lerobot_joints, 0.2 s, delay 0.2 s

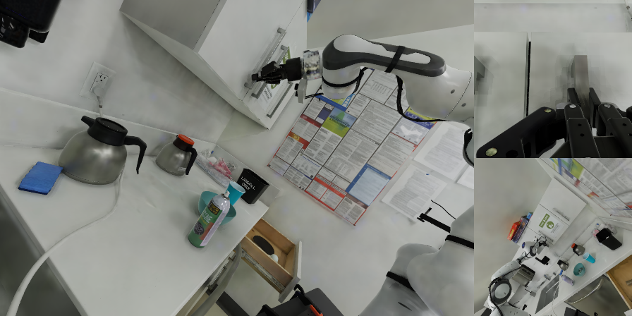R joints 21 -7 -5 -109 18 153 -25, 672 203 562, 71 36 -60, -45 89 -1, 13. Camera 73 659 381, 70 -70 -15, -54 -65 53
{"j1.pos": 20.7, "j2.pos": -6.6, "j3.pos": -4.9, "j4.pos": -108.5, "j5.pos": 18.4, "j6.pos": 152.8, "j7.pos": -25.2, "grip.pos": 15}

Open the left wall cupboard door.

{"j1.pos": 18.8, "j2.pos": -10.6, "j3.pos": -2.1, "j4.pos": -114.0, "j5.pos": 9.1, "j6.pos": 156.2, "j7.pos": -13.0, "grip.pos": 0}
